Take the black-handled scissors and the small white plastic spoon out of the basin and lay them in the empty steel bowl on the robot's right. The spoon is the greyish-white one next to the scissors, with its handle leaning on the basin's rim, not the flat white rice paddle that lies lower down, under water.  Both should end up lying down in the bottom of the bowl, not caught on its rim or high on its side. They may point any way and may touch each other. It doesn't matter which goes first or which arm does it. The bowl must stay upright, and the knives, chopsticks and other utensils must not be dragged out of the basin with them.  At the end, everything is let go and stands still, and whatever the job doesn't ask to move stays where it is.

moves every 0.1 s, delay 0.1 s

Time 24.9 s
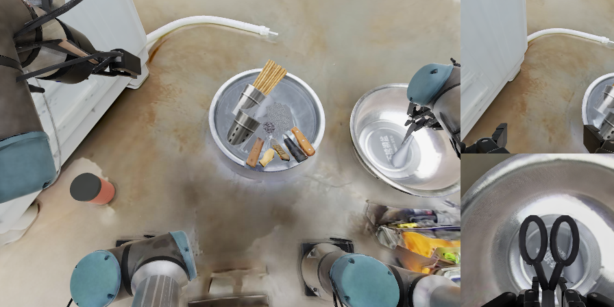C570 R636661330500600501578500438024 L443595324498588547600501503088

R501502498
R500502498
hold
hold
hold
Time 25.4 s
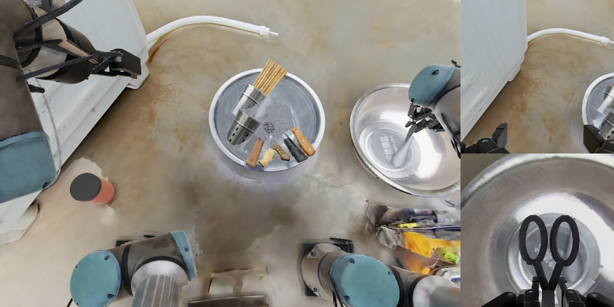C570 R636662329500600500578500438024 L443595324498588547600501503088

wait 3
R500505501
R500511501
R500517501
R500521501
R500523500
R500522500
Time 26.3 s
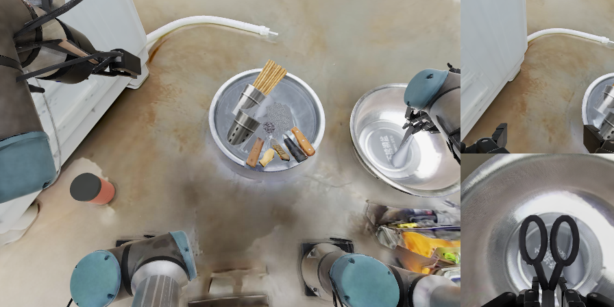C570 R636666329500600500578500438024 L443595324498588547600501503088

R500523500
R500523500
R500524500
R500524500
R500525500
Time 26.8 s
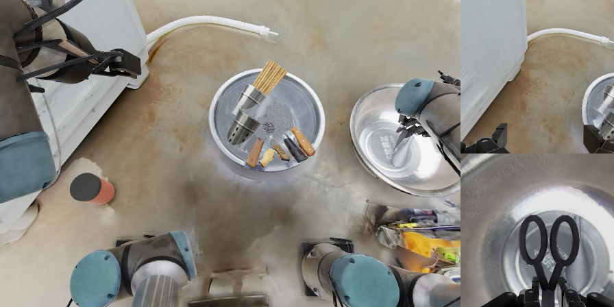C570 R636672329500600500578500438024 L443595324498588547600501503088

R500525500
R500525500
R500525500
R500525500
R500525500
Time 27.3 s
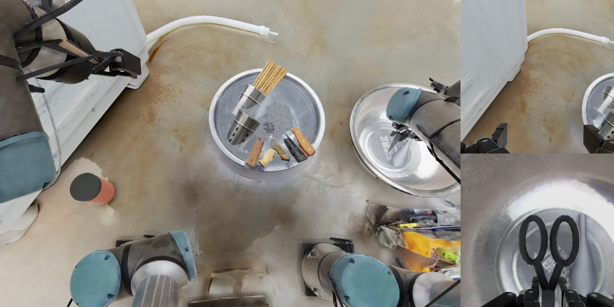C570 R636680329500600500578500438024 L443595324498588547600501503088

R500525500
R500525500
R500525500
R500525500
R500525500
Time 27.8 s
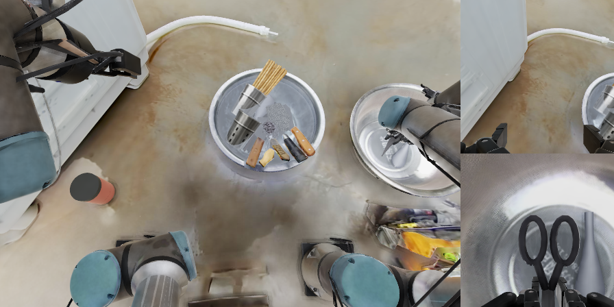C570 R636687329500600500578500438024 L443595324498588547600501503088

R500525500
R500522500
R500519500
R500515500
R500512500
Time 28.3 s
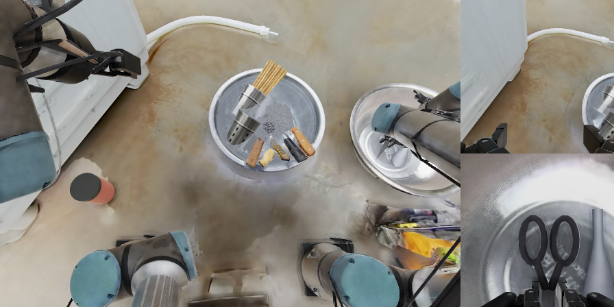C570 R636694329500600500578500438024 L443595324498588547600501503088

R500508500500500500519
R500506500500500500519
R500504500500500500519
R500502500500500500519
R500501499499500500512
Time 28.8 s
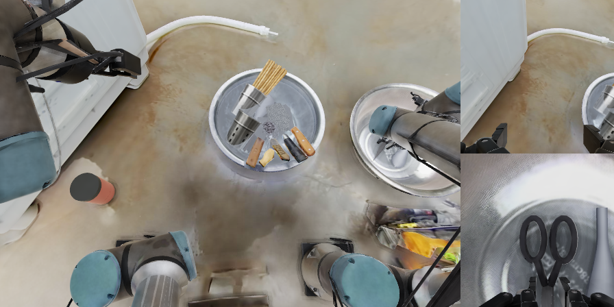C570 R636697329500600500578500438037 L443595324498588547600501503088

hold
R500487499
R500473500
R500452501500500500513
R500436502501500500513
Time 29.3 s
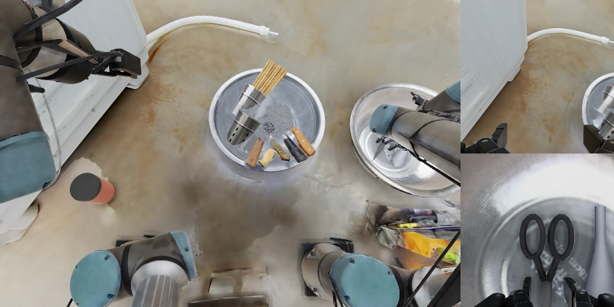C570 R636695328500600499578500438043 L443595324498588547600501503088

R500425502501500500529
R500418501501500500529
R500415501501500500534
R500413500501500500532
R500433500501500500519
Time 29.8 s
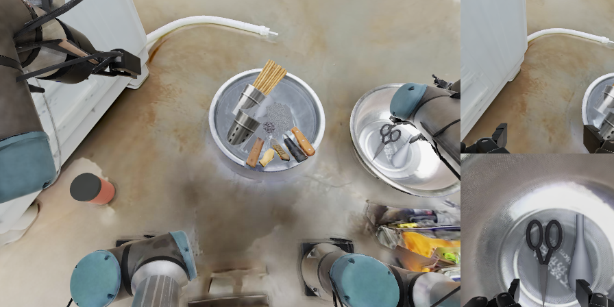C570 R636674329500600499578500438071 L443595324498588547600501503088

R500453500501500500516
R500473500
R500485500
R500493500
hold
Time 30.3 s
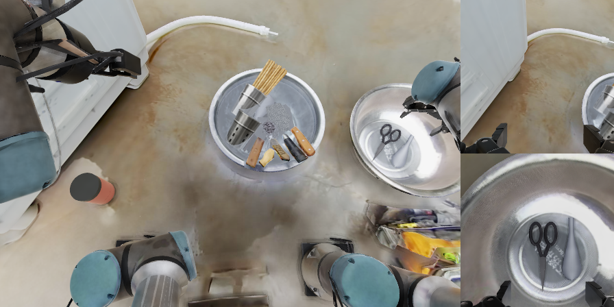C570 R636659329500600500578500438088 L443595324498588547600501503088

R501503500
R501505500
R500505501
R500505500
R500505500
